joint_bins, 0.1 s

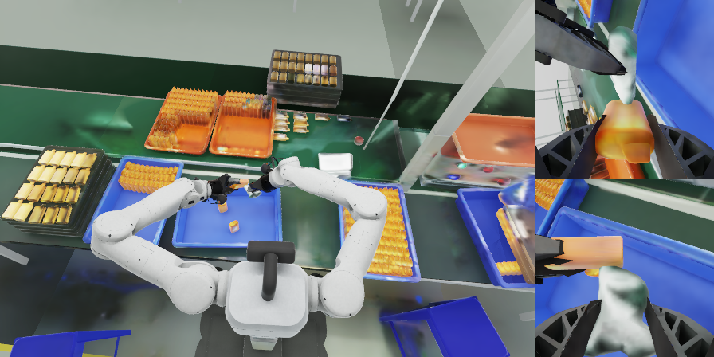R joints 8 -63 -19 -86 142 39 -15, 474 89 172, 11 61 -78, 48 -72 -50, 41. L joints 149 24 -123 -105 6 -20 2, 485 148 191, 51 -70 -50, -29 41 -87, 40. Camera -189 10 1273, 55 1 -83, 5 -100 2

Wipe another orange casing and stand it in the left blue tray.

128 128 128 128 128 128 128 0 128 128 128 128 128 128 128 0
